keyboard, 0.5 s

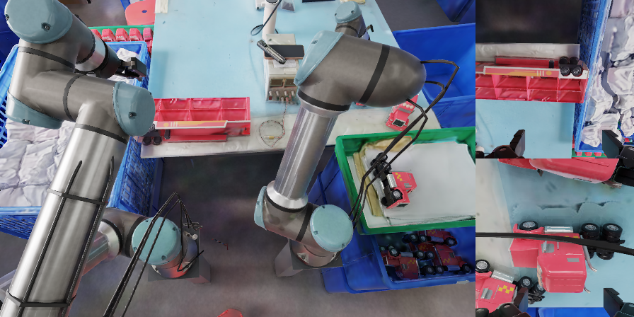R 518 796 831, 57 82 5, -8 0 100, 87. L -298 516 511, -2 88 48, -100 0 -6, 87. Camera 930, -1 88 47, 100 1 0

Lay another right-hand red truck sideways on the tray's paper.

R> d5 f15
